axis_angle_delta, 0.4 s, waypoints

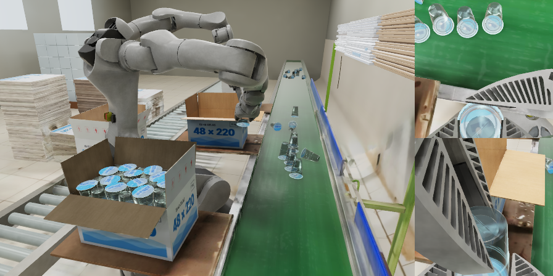R 527 -95 270, 49 66 -57, 79 -61 -2, 52. L 525 -94 322, 22 -20 -96, -67 -74 0, 37. Camera -375 -1036 646, 56 76 -34, 81 -59 0

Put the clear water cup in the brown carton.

right position: 0.4 -0.1 0.4; rotation: -0.06 -0.95 0.30 0.6; gripper: 7.0
left position: 0.4 -0.1 0.4; rotation: -0.32 -0.87 0.38 1.0; gripper: 2.5
